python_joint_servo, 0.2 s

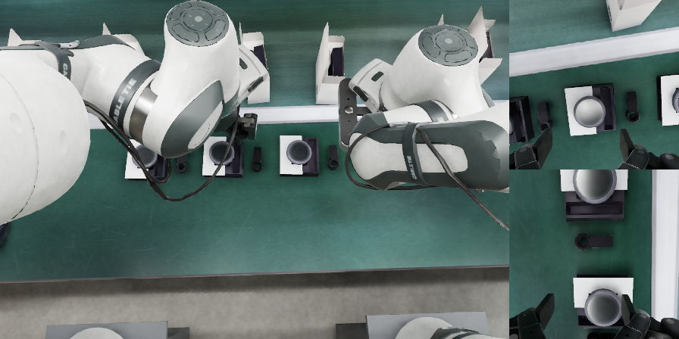R joints -7 2 19 -155 -2 156 -74, 393 -230 80, -2 0 -100, 100 -7 -2, 76. L joints -21 5 -10 -142 4 147 -25, 412 70 120, 1 2 -100, -16 -99 -2, 76. Camera 120 11 852, 29 -1 -96, -3 -100 0
right.servo_j([-0.129, 0.031, 0.323, -2.710, -0.027, 2.724, -1.290])
right.gripper.move(0.076)
left.servo_j([-0.359, 0.094, -0.171, -2.474, 0.063, 2.560, -0.435])
left.gripper.move(0.076)

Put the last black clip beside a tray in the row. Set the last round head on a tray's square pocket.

right.servo_j([-0.191, -0.148, 0.241, -2.818, 0.078, 2.668, -1.539])
left.servo_j([-0.349, 0.092, -0.176, -2.483, 0.024, 2.563, -0.379])
